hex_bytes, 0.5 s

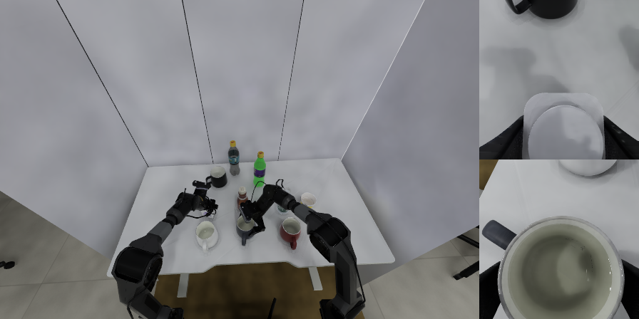R 9 822 388, -48 85 -21, -41 -1 91, 90. L -176 793 476, 12 88 46, 97 0 -25, 55. Camera 891, -2 72 69, 100 3 0

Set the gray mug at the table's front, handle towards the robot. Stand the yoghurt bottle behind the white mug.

7F77FB8038047F47FF8347FB7F97FE800800800DAF
